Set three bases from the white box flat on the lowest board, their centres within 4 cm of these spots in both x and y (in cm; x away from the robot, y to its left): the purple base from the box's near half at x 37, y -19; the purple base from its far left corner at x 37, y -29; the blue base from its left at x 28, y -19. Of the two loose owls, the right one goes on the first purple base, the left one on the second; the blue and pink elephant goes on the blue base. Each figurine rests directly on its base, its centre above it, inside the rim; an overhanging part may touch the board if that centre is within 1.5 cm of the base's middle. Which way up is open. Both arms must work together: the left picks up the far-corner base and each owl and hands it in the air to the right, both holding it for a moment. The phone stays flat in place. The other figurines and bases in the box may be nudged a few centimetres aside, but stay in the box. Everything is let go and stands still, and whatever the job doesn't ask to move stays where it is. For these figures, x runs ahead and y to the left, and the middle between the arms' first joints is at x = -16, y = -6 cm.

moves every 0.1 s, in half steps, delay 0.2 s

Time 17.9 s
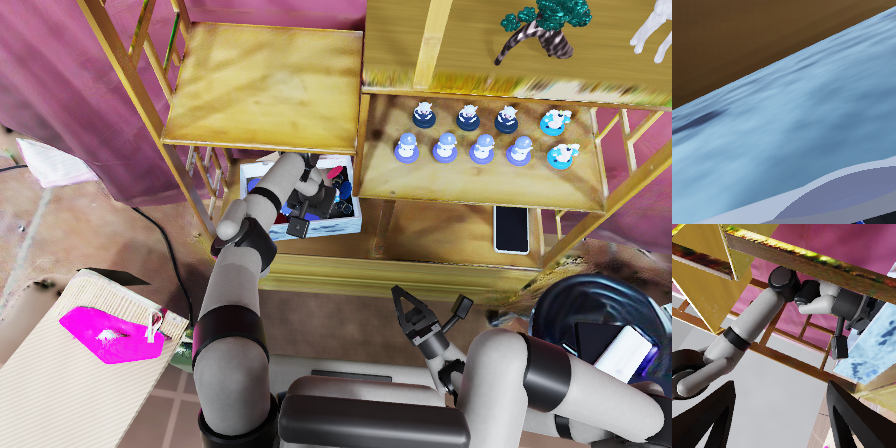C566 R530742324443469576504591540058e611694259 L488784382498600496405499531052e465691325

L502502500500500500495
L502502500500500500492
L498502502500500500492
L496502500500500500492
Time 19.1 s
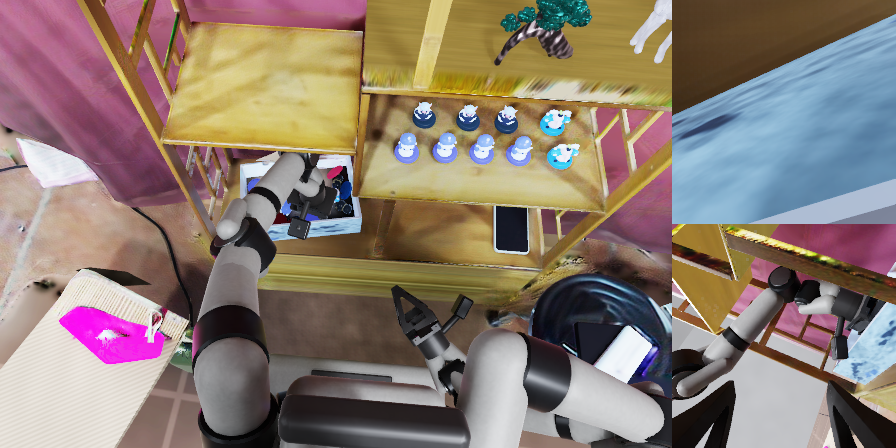C566 R530742324443469576504591540058e611694259 L488783380499600494405501531042e464688325

L499432514497492484500
L490438505492486479500
L490444499490482473500
L496444498489482469500
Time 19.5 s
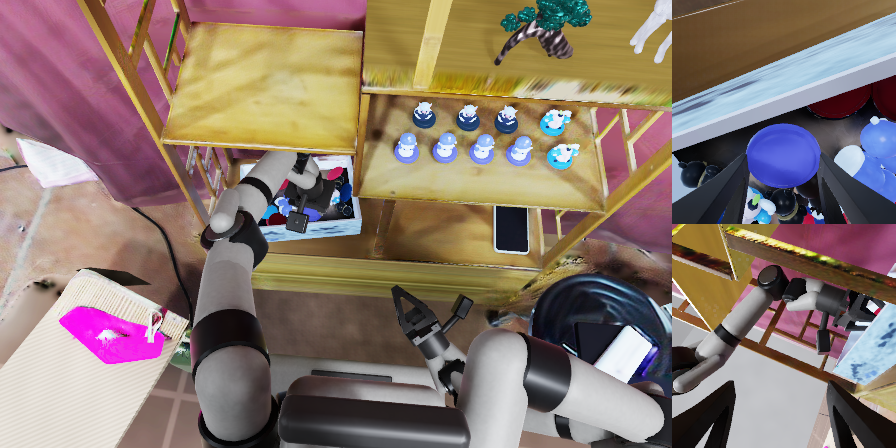C566 R530742324443469576504591540058e611694259 L488773380511599489404513523042e460684324

L494442501489482469500
L498446496490484473500
L501450492490484475500
L507460485490488479500
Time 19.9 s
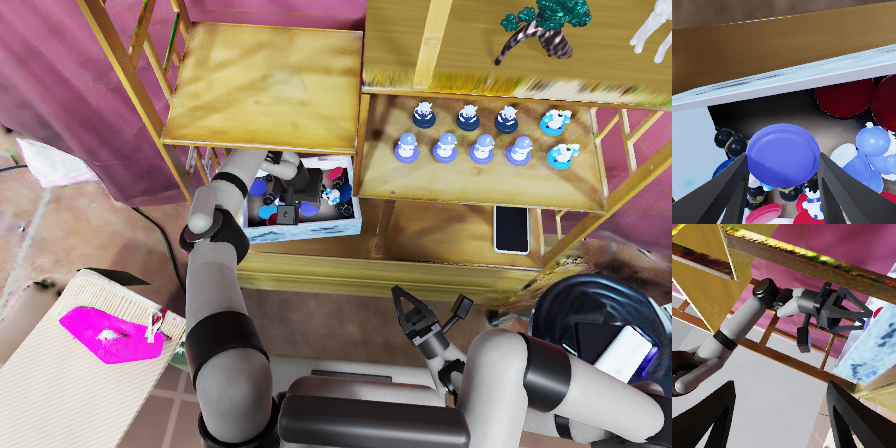C566 R530742324443469576504591540058e611694259 L488765380531594485406533511042e454681324

L510468479489490483500
L520472474489494485500e498476496
L520472476489494487500e500476496
L523468482491492485500
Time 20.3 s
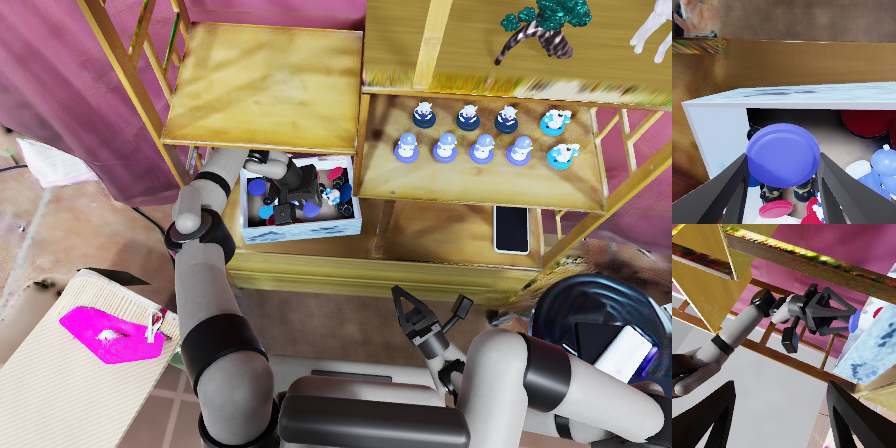C566 R530742324443469576504591540058e611694259 L490760374544587478411545500042e450678322

L518472478491490487500
L516474471489490487500
L524470470487492483500
L527466468484490481500
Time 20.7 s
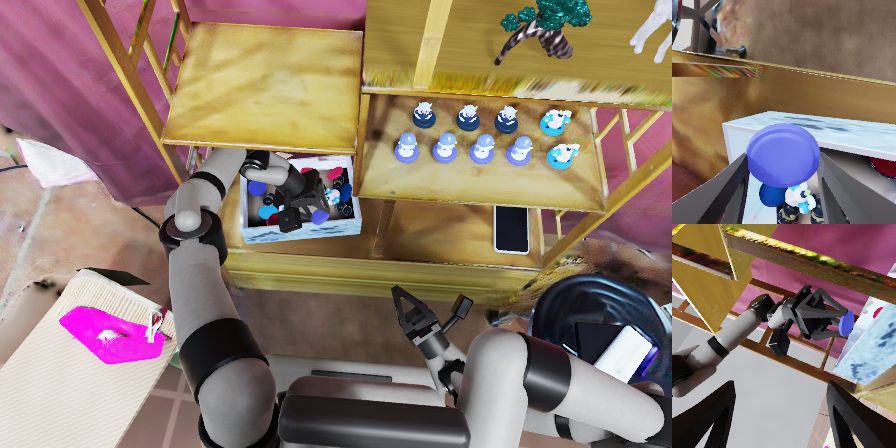C566 R530742324443469576504591540058e611694259 L495756368555579474417554489042e448675321

L529468459482490479500
L531466457482490477500
L533464457482488475500
L535468459480486474500
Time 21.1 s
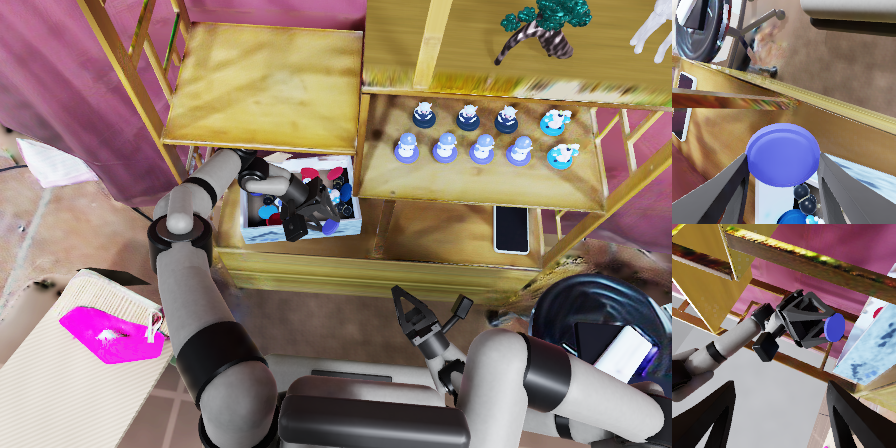C566 R530742324443469576504591540058e611694259 L501750359568566469427563476042e444673318

L533472461480486472500
L531476465482486471500
L531482461480486472500
L529486459478486472500
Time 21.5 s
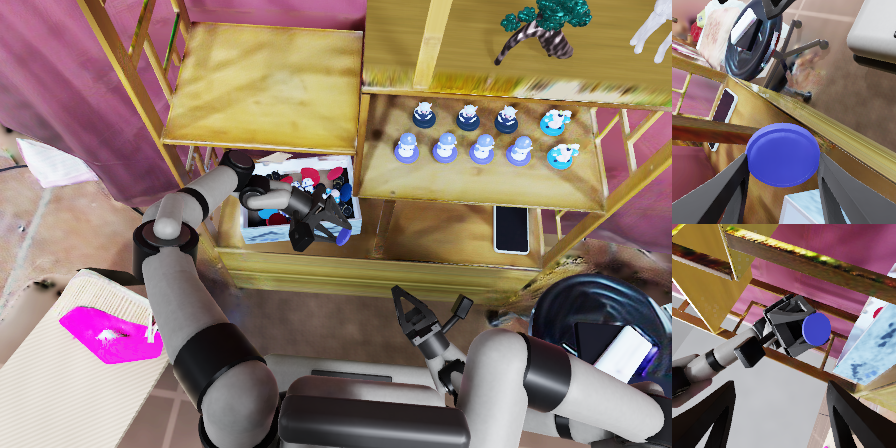C566 R530742324443469576504591540058e611694259 L508744351582548468443572460042e439674316

L529484461479486470500
L531484463479486470500
L531484463477486470500
L529482467480486472500e468542479
